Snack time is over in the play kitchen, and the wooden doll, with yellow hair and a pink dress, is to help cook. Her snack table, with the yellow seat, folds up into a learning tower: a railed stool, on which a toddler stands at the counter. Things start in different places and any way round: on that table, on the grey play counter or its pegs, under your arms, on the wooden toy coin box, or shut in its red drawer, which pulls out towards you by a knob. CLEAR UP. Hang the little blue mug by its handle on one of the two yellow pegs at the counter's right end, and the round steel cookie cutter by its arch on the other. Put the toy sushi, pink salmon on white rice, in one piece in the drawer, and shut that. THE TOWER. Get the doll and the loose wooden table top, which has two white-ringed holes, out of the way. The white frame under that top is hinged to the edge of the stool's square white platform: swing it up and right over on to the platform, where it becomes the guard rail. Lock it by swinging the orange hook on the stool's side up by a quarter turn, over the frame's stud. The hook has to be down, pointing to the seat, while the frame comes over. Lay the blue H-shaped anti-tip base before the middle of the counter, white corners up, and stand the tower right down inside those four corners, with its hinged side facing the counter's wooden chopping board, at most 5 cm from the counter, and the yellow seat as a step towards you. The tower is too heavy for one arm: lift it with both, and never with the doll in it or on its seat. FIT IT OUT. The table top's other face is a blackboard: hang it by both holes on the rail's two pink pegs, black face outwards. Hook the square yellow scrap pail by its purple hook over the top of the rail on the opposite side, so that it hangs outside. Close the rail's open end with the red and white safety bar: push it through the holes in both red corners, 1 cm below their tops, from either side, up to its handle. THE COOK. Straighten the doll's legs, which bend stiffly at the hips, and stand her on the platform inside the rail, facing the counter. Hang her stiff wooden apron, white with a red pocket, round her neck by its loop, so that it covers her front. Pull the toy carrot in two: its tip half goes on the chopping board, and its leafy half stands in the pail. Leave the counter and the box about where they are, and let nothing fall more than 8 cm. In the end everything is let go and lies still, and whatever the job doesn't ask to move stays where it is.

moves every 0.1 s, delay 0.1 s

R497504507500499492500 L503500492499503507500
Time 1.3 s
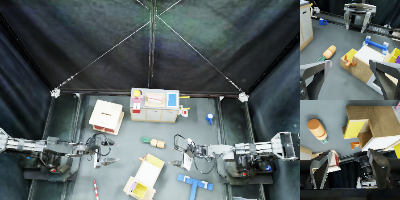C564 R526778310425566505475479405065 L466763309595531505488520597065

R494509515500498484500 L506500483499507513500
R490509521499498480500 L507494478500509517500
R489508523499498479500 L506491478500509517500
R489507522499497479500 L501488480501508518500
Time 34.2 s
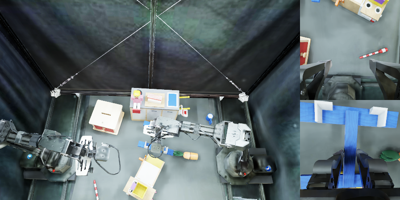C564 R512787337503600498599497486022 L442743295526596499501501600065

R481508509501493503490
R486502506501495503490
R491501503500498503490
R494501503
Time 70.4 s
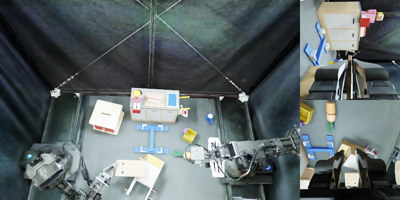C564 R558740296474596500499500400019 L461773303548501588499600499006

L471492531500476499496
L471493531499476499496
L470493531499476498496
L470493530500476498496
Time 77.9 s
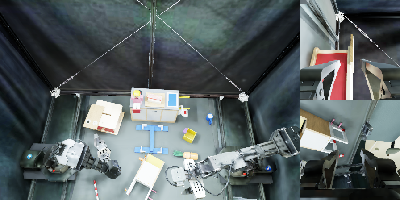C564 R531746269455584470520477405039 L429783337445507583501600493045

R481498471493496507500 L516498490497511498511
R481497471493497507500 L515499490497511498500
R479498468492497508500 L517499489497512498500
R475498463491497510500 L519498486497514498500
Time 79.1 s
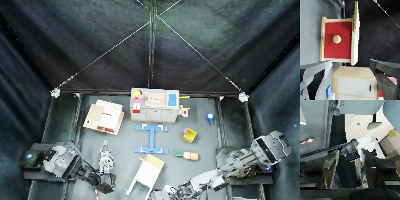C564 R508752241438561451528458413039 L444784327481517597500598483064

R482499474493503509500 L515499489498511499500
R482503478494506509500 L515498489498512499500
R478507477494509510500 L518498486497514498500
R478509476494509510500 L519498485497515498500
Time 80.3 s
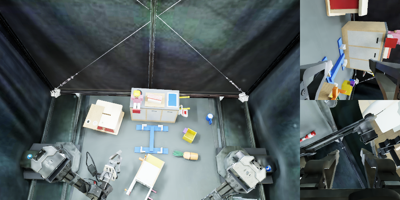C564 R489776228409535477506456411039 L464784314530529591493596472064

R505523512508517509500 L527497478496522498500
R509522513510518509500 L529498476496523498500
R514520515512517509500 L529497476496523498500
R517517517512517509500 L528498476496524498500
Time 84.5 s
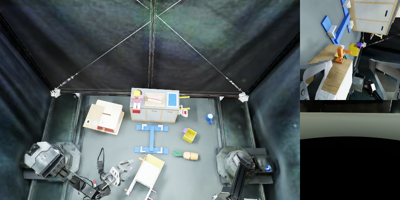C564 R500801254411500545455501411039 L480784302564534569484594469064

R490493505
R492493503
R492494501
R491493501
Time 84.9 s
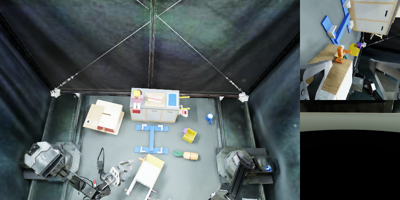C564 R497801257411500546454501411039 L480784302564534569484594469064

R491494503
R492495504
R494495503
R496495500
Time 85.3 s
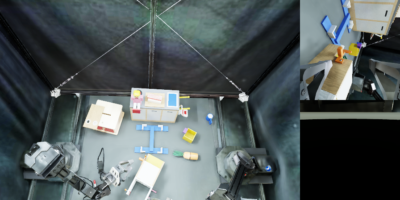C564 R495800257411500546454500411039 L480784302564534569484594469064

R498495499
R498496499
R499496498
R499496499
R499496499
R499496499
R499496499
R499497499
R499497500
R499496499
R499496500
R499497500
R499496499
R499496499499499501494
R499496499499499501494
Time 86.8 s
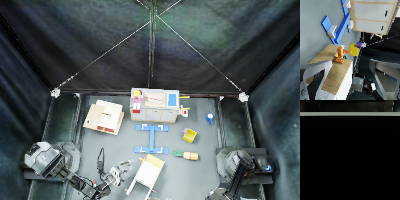C564 R494800258411500546454500411038 L480784302564534569484594469064

R500496499500500501488
R500497500500500501488
R500496500500500501488
R499496500499500501488
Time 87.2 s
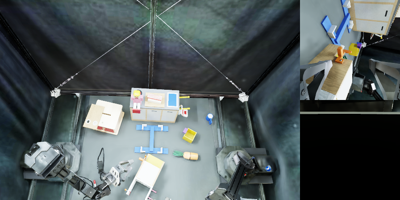C564 R494800258411500545455501411023 L480784302564534569484594469064

R499496500499500501488
R500496500500500501491
R500497500500500501491
R500498499500500501495
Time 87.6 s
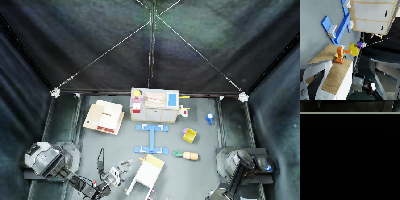C564 R494800258411500545455501411016 L480784302564534569484594469064

R500496500500500501495
R500497500499500501494
R500497500499500501504
R499496499
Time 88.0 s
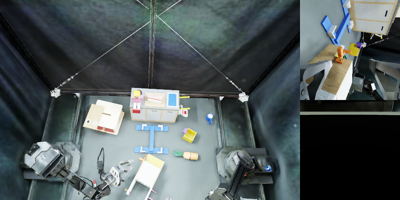C564 R494800258411500545455501411016 L480784302564534569484594469064

R500497500
R500497500
R500497499
R500497500
R500497500
R500497499
R500497500
R500497500
R500497500
R500497499
R500497500
R500497499
R500496499
R500497500
R498491497493500504500
R497485494485500508500
R496479492480500511500
R496476491479500512500
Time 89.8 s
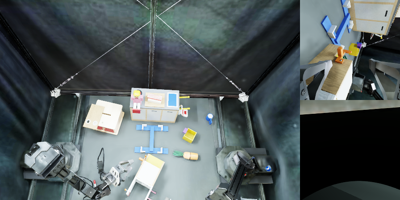C564 R493798257411499545455490411016 L480784302564534569484594469064

R496475494478500511500
R497475494478500511500
R498474497478500511500
R499474498479500511500
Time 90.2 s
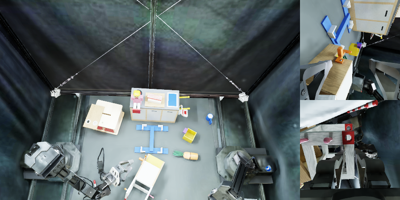C564 R492792255411500545458462417016 L480784302564534569484594469064

R500475500479501511500
R501475500480500511500
R502476502480500510500
R503475503481500510500
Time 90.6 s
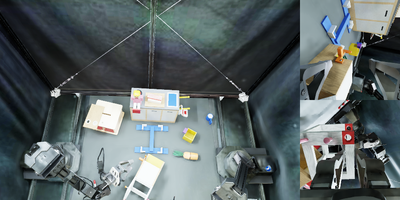C564 R492785254411500546465437431016 L480784302564534569484594469064

R504477505481500510500
R504477506481500510500
R504478508481500510500
R505478509481500510500
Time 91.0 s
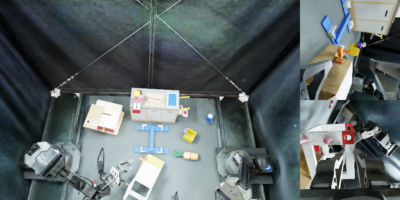C564 R492779255411500546473420447016 L480784302564534569484594469064

R506479510480500510500
R506481511481500510500
R507482512481500510500
R507483513482500510500
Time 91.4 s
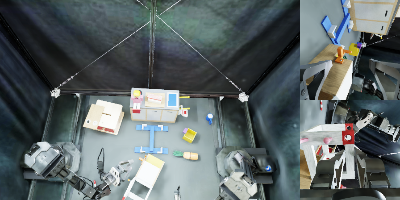C564 R494772258411500546486405472016 L480784302564534569484594469064

R508484513482500510500
R508486514482500509500
R508487515482500509500
R509488516481499509500
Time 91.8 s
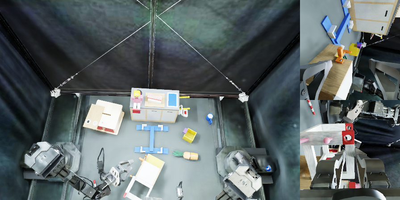C564 R496767262411500546497400493016 L480784302564534569484594469064

R509489516482499510500
R509491517482499509500
R509493517482500509500
R510493516482500509500
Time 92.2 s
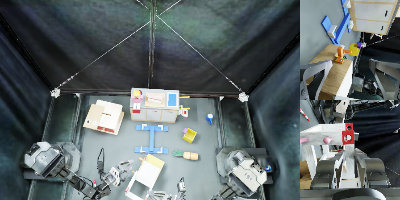C564 R499763267411501546509402519016 L480784302564534569484594469064

R510495517482499509500
R510496518482499510500
R509498517482499510500
R509500517483499509500
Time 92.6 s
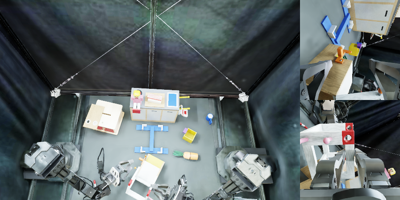C564 R502761274411501546523414545016 L480784302564534569484594469064

R509501517483499509500
R510503518482500509500
R510504518482500509500
R509506517482499509500
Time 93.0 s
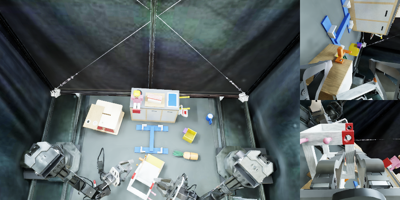C564 R505762280411501546533431564016 L480784302564534569484594469064

R509507517482499509500
R509508517483499509500
R509510516483500509500
R508511515483500509500
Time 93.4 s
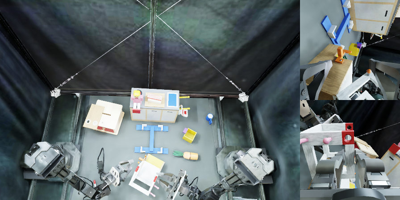C564 R508764286411502546540453579016 L480784302564534569484594469064

R508513515482500509500
R508515514483499509500
R507515512484499509500
R506513510487500507500
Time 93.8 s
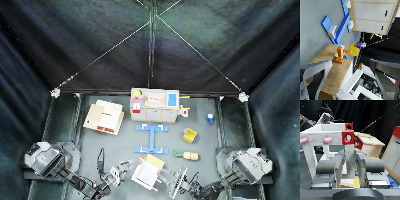C564 R510768291411502546544480587016 L480784302564534569484594469064

R505512507490500505500
R504509505494500503500
R503508505495500503500
R503510505494500503500
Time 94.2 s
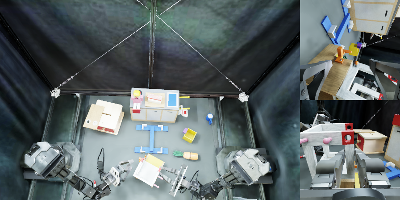C564 R511770293411502546546495589016 L480784302564534569484594469064

R504510505493499503500
R503511505493499503500
R503509504494499503500
R503508503
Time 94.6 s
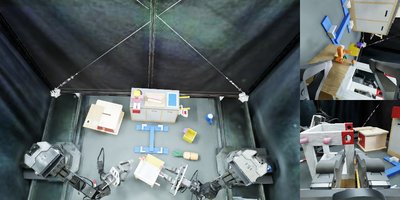C564 R512772294411501545545506589016 L480784302564534569484594469064

R502507503
R502507503
R502507502
R502507503
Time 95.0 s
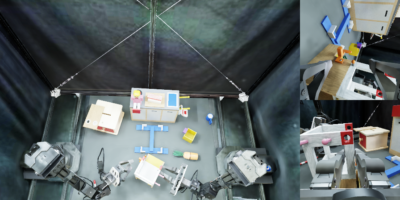C564 R512772294411500545545508589016 L480784302564534569484594469064

R502507503
R502507503
R502507503
R502507503
R502507503
R502507503
R502507503
R502507503
R502507503501501498516
R502506503501501498516
R502505503500501498511
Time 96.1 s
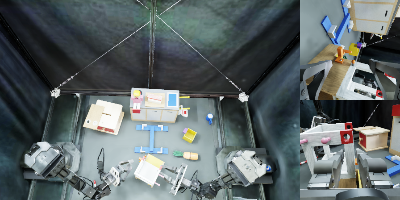C564 R512773294411501545545508589025 L480784302564534569484594469064

R502504502
R501504501
R501502501
R501503501
R512503496 L508509509
R523503489 L516518518
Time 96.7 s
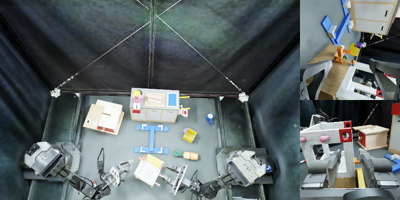C564 R513773295411502546546508589031 L480784302564534569484594469064

R524501486 L517520521
R520501482503494494500 L511513514
R516503483504490489500 L506506504
R509504484506487486500 L503503499
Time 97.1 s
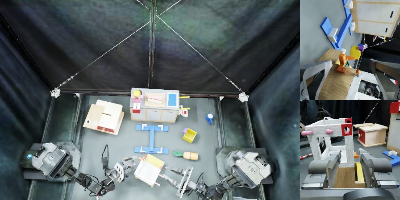C564 R519774291410503544545507589031 L484788307564534569484594469064

R503505483507484485500 L503502499
R502504484509483486500 L502502500
R503505486510483486500 L502502500
R506504489511484488500 L502502500
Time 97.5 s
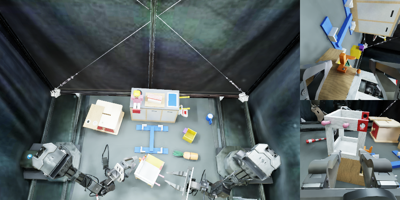C564 R521775284405517526525492597031 L484789307564534569484594469064

R508505488512483489500 L502502500
R508504487513483490500
R508504487514483490500
R507504487515483490500
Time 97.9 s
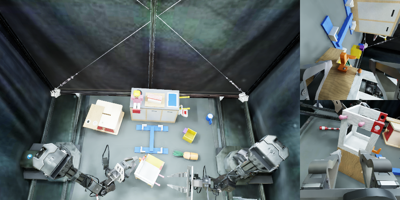C564 R523775280404526509503478597031 L484789307564534569484594469064

R506504487515483490500
R505504488515484491500
R504503488515484491500
R502502486515483491500
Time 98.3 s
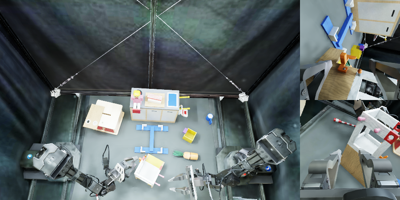C564 R524775275407536495481462591031 L484789307564534569484594469064

R500500485515483492500
R498495486515484494500
R498494486515483496500
R499491488515483497500
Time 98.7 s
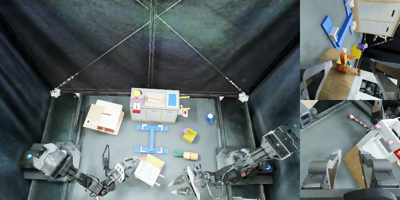C564 R525774271412546484460450577031 L484789307564534569484594469064

R501491490516483498500
R501490491515483498500
R502490492515483499500
R503489494515483499500
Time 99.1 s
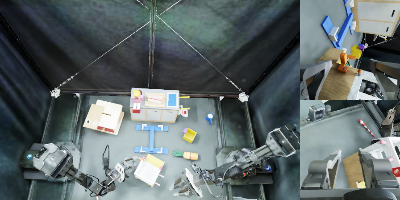C564 R526772268417551477446440559031 L485789307564534569484594469064

R504489494516482500500
R505489495516482501500
R506489497516482501500
R507489498516482501500
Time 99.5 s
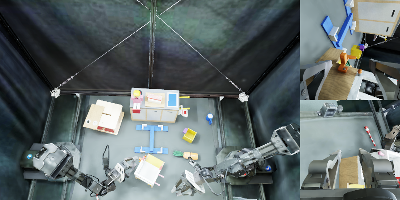C564 R529768267423556470436432535031 L485789307564534569484594469064

R507489499515483501500
R508488500514483501500
R509488502515483501500
R509487504515483502500
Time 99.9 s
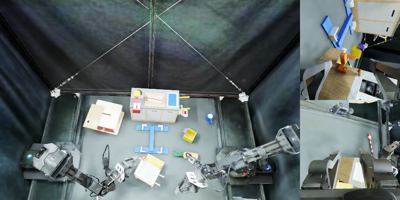C564 R533765267430562464432427504031 L485789307564534569484594469064

R510488504515482502500
R511488506516482502500
R513488507515483501500
R514489508515483501500
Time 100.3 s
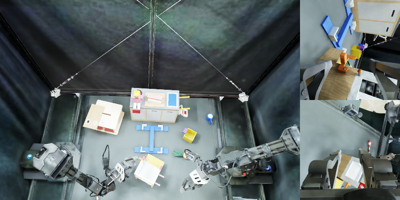C564 R538761270437568462436427477031 L485789307564534569484594469064

R514489510515482501500
R513489510516482501500
R512489511515483500500
R511489510515483500500
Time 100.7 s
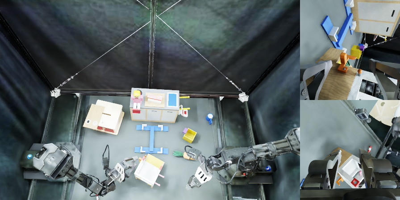C564 R544758274444574463444433451031 L485789307564534569484594469064

R511488511515483500500
R510488511516483499500
R509488511516483499500
R508488511516483499500
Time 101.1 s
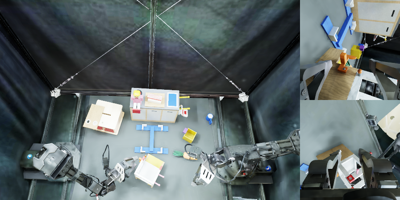C564 R549754278451581467456445429031 L485789307564534569484594469064

R508488512516483499500
R506487512516484498500
R506488512516484498500
R505487514516484497500
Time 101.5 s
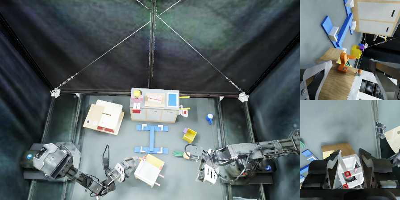C564 R553751283458587476470461413031 L485789307564534569484594469064

R505487515517484496500
R505485516516485495500
R505487514514486495500
R504489511511489495500
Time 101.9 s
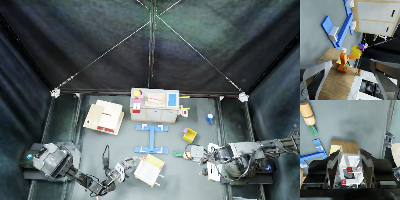C564 R555747289464592486483479404031 L485789307564534569484594469064

R503490509509492496500
R501491506507493497500
R500492505506494497500
R500494503505494497500
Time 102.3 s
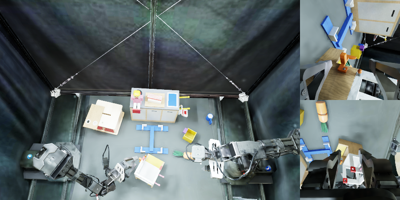C564 R557743294469595495492492401031 L485789307564534569484594469064

R500495502504494497500
R499495502504494498500
R499495503505494497500
R499496501503496498500
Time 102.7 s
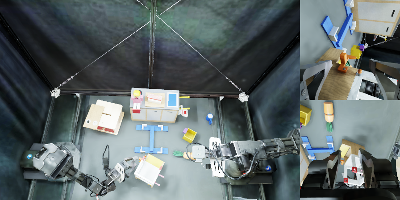C564 R559741297471596499496498400031 L485789307564534569484594469064

R497498498501497498500
R496498496500497499500
R496499496
R497500496
